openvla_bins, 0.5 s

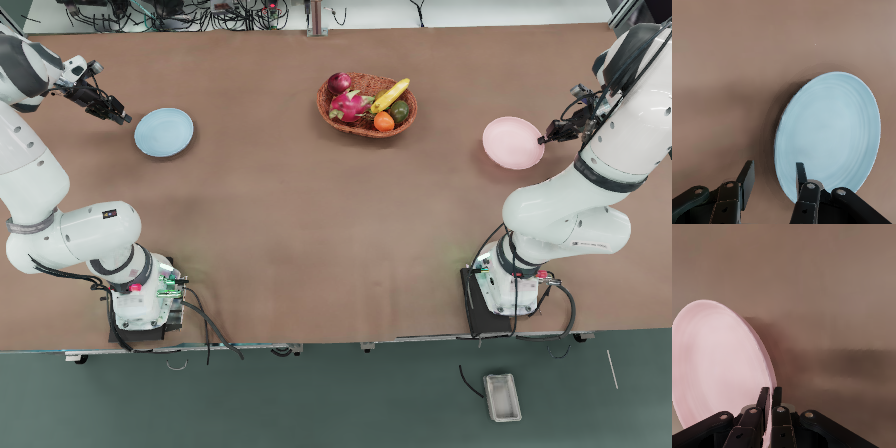R 676 -271 1253, -52 30 80, 85 17 50, 4. L -707 -346 1279, 47 38 80, 87 -9 -48, 37. Camera 1137, 1 -37 -93

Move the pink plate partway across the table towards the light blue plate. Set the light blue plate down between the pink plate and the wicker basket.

128 128 128 128 128 128 0 138 137 144 128 128 128 111
